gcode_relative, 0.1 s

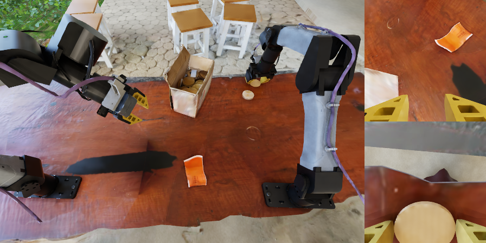R 506 -379 13, 10 1 -99, 9 -100 0, 51. L 148 64 228, -8 -73 -68, -83 42 -36, 28. Camera -91 -58 552, 55 4 -84, 4 -100 -2

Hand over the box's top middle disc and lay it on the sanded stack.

T1 G91 G1 X-13.0 Y4.7 Z3.8 A0.1 B0.1 C-0.1 S46.7
T2 G91 G1 X0.0 Y0.0 Z0.0 A0.0 B0.0 C0.0 S27.6
